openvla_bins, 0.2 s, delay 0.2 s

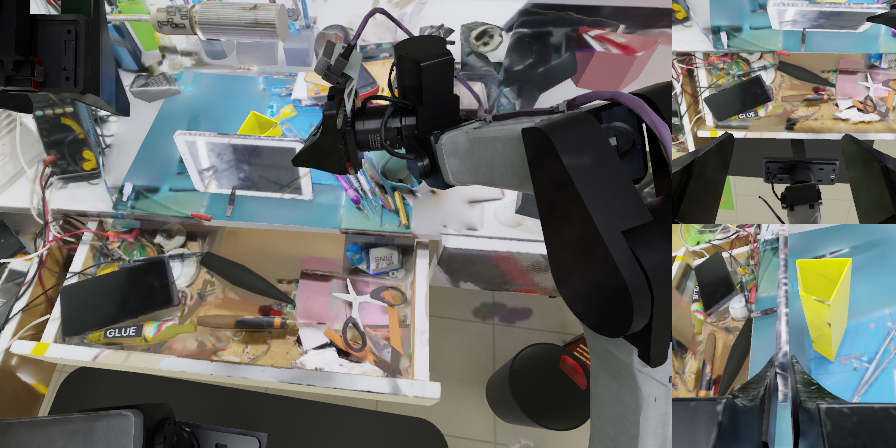R -49 -96 589, -97 2 24, 14 -76 64, 8. L -224 -106 352, 11 -4 99, 99 6 -11, 87. Camera 566, -7 -45 -89

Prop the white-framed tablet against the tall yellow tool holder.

128 128 128 128 128 128 0 128 128 128 128 128 128 255
